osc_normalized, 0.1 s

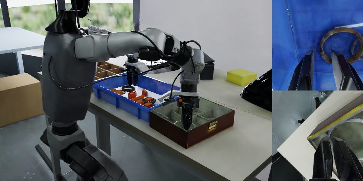R 175 -366 57, -23 -20 -95, 62 73 -30, 4. L 329 80 31, -1 1 -100, -100 -3 1, 22. Camera -386 -800 454, 59 71 -37, 77 -64 0

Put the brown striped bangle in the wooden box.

[-0.003, 0.000, -0.038, 0.000, 0.000, 0.000, 1.00, -0.001, 0.000, -0.019, 0.000, 0.000, 0.000, 0.45]
